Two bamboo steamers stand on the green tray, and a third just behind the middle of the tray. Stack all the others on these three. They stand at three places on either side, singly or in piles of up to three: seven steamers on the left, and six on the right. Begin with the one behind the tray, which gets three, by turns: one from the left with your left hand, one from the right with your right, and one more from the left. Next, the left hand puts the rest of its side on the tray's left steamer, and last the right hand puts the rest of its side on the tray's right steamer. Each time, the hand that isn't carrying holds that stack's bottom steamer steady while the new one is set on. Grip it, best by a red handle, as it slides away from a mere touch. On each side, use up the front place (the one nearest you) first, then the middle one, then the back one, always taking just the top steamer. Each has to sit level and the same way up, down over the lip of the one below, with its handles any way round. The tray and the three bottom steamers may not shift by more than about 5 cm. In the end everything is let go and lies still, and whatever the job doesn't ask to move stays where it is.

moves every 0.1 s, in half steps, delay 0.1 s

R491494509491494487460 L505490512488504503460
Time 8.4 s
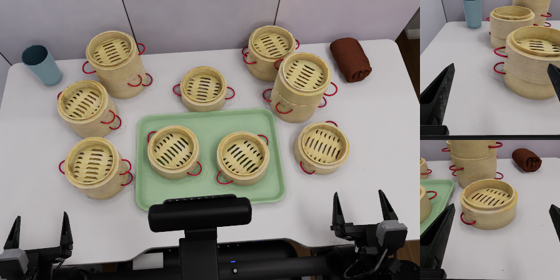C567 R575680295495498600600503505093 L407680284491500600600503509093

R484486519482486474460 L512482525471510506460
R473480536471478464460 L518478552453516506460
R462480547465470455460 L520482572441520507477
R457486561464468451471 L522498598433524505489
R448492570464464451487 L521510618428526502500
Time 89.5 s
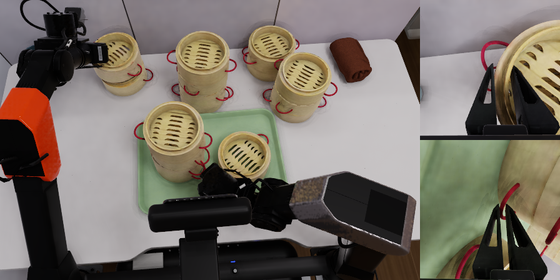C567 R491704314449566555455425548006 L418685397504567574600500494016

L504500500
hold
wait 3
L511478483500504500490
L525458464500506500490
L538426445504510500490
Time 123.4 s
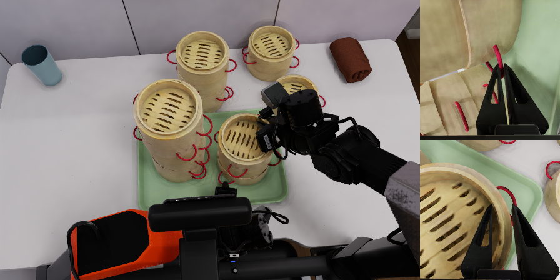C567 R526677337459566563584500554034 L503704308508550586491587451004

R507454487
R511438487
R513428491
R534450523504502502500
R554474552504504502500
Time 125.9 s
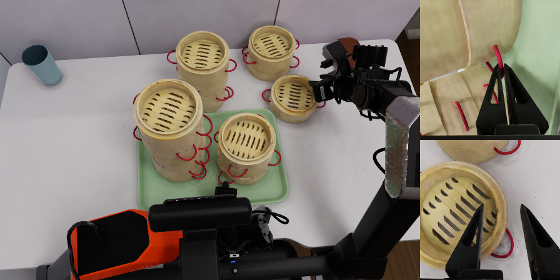C567 R567693375466567566589500545035 L503704308508550586491587451004

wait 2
R495524510
R491548517
R486566519
R487578515492500499500
R493552509494500500465
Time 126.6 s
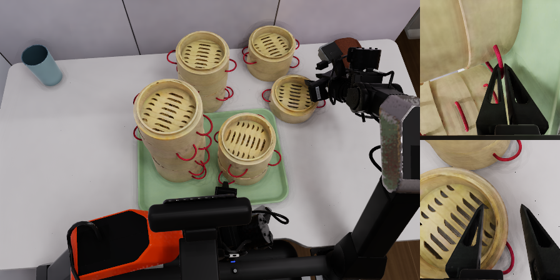C567 R565699379466565568589499546035 L503704308508550586491587451004

R498530502494500500464
R500514500496500500478
R500506500498500500485
R500490498498500500485
R500474498498500500485
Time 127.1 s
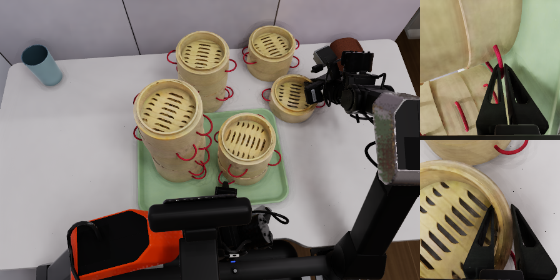C567 R564703379465567566589500546016 L503704308508550586491587451004

R500462500
R500454502
R500466504
R500480504
R500492502
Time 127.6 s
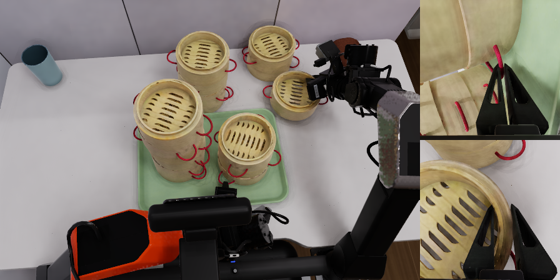C567 R564697379465568565589501546016 L503704308508550586491587451004

R500496502
R500496502
R500496502
R500496502
R500496502
R500496500
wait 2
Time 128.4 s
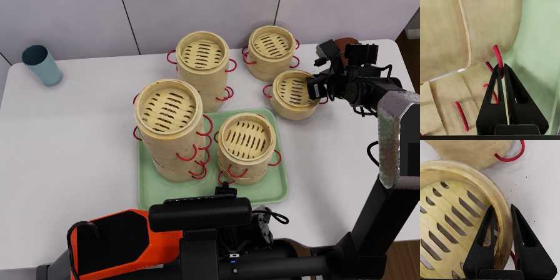C567 R564697379465567565589501546016 L503704308508550586491587451004

hold
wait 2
R495472492500502500490
R489444483
R482406473506504500490
R481384466508506501490
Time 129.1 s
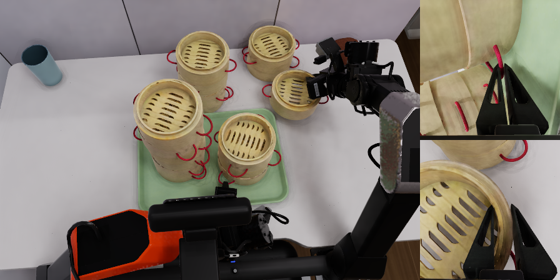C567 R563690376467568565590501544016 L503704308508550586491587451004

R474378454508504501490
R470378449510504503490
R461388441510504503490
R457396434510506501490
R448410424510506503490
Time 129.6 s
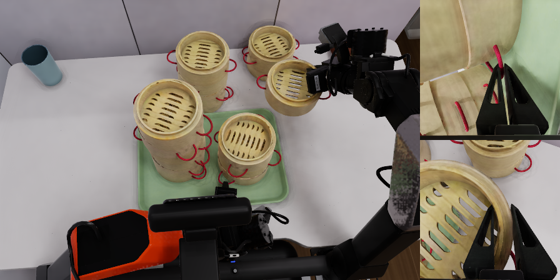C567 R555668365469566568591500541016 L503704308508550586491587451004

R443422415510506503490
R437446407508504503490
R434464402508504503490
R434488400508504503490
R434502402508502503490
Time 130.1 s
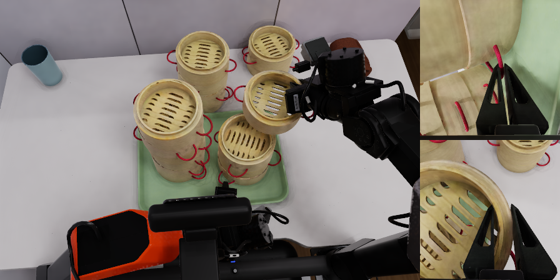C567 R538656343474562574594499533016 L503704308508550586491587451004

R446510419506502502490
R457514436
R478522468
R491530489
R502528502
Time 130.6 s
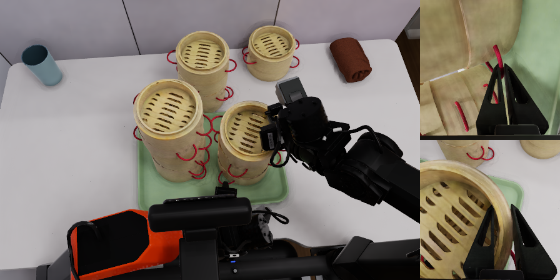C567 R529660331474559576594499533016 L503704308508550586491587451004

R502524504
R499516510498502500490
R497510514494502500490
R497512516490502497490
R495514518488500495490
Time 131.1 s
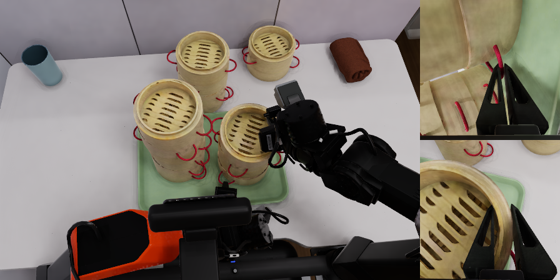C567 R529664332475561575595500533016 L503704308508550586491587451004

R497516510488500495490
R500516502488502495490
R500512498492502497490
R500508500
R500506500
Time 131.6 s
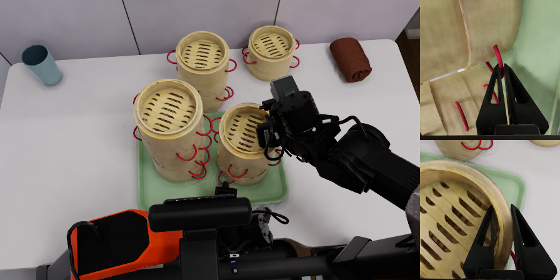C567 R529666333476566571595500532016 L503704308508550586491587451004

R500506500
R500504500
R500504500
R500504500
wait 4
R500500500498498498521
R500496500498498500521
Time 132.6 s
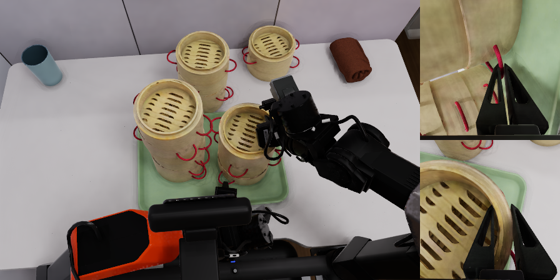C567 R529666333476567570595500532018 L503704308508550586491587451004

R502474494500500500517
R507448489
R508434495
R510432501504502502500
R520456546504508502500
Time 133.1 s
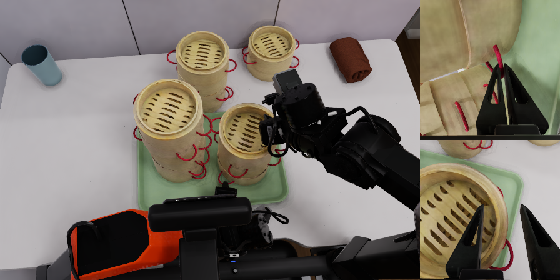C567 R530656331476568570595500532035 L503704308508550586491587451004

R529482589504512502500
R535512617502516500500
R532528625500516498500
R532542627500516498500
R530550627500516498500
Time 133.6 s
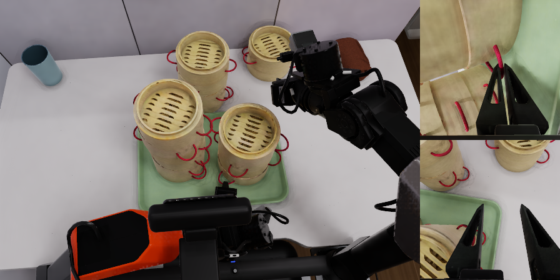C567 R539656356484565574598500521035 L503704308508550586491587451004

R530562623500516498500
R531566621500514500500
R531572619498514500500
R533572619498514498500
R531574617498514498500
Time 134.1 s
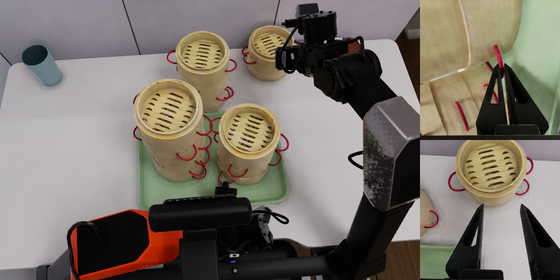C567 R547668384493563577600500509035 L503704308508550586491587451004

R533576615500514500500
R529566595498512500500
R522558574498508500500
R511536541
R503518516
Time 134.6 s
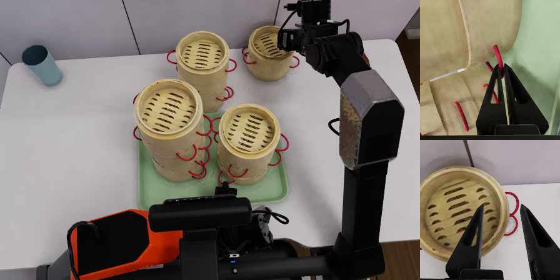C567 R553681403500564577600500501035 L503704308508550586491587451004

R500500504
R500492502
R500492502
R500492500
R500494500
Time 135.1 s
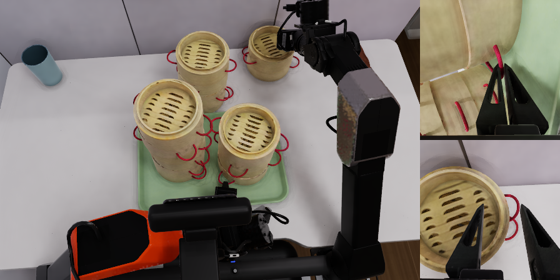C567 R553681404500564577600500501035 L503704308508550586491587451004

R500496500
R500496500
hold
hold
hold
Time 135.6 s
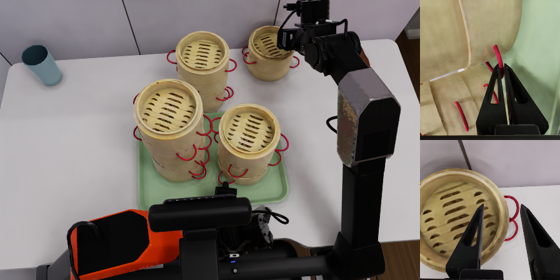C567 R553680404500563578600500501035 L503704308508550586491587451004

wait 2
R501524510
R501548518
R501564518
R503574518
R501552510496502498465
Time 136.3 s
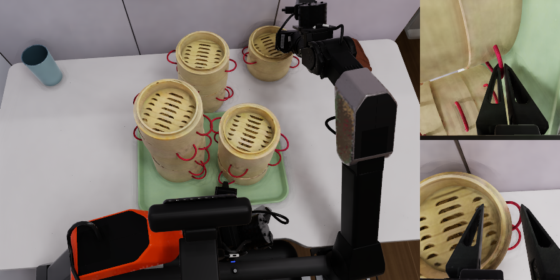C567 R552687407499561579600501501035 L503704308508550586491587451004

R502530504496502498465
R500512500496500498478
R500506500498500500485
R502490500498500500485
R502474500498500500485
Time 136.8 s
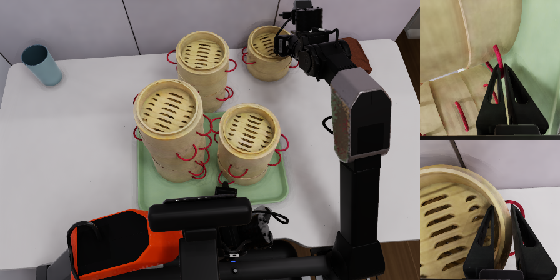C567 R553690408500563578600500500016 L503704308508550586491587451004

R500462500
R500458502
R500470504
R500486504
hold
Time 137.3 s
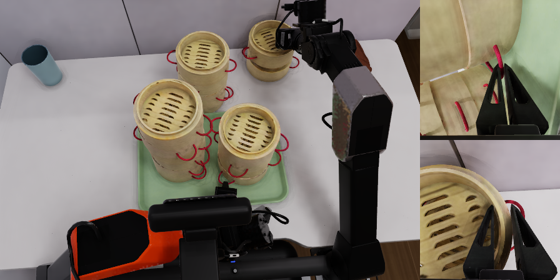C567 R553685407500564577600500500016 L503704308508550586491587451004

hold
hold
R500496502
R500496502
hold
